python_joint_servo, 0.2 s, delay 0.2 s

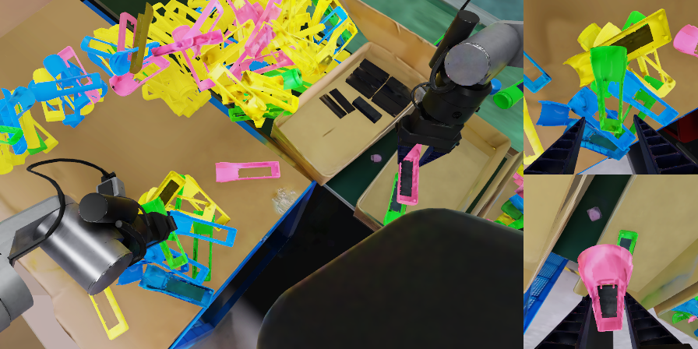R joints -38 -102 55 -103 -112 66 -41, 228 -407 163, -12 17 -98, -67 -74 -5, 42. L joints 72 155 67 -114 90 43 25, 376 143 174, 19 -15 -97, -13 -98 13, 63. Camera 153 28 878, 29 -18 -94, -53 -85 0
right.servo_j([-0.663, -1.776, 0.968, -1.790, -1.960, 1.151, -0.723])
right.gripper.move(0.042)
left.servo_j([1.252, 2.698, 1.173, -1.984, 1.570, 0.757, 0.437])
left.gripper.move(0.063)

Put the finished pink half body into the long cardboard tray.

right.servo_j([-0.403, -1.675, 1.010, -1.545, -2.015, 0.997, -1.007])
right.gripper.move(0.000)
left.servo_j([1.252, 2.696, 1.173, -1.986, 1.568, 0.757, 0.435])
left.gripper.move(0.064)
